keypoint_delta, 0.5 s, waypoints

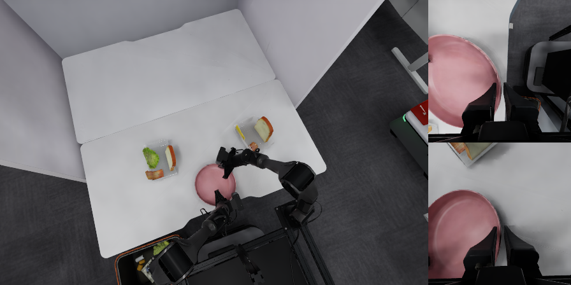R 36 1072 219, -54 84 2, 29 17 94, 14. L 49 1072 27, 9 97 23, 36 18 -91, 14. Camera 1103, 0 95 30, 100 0 0

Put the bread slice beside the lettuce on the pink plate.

R501501499498498484507504511 L499500498506502486496498512
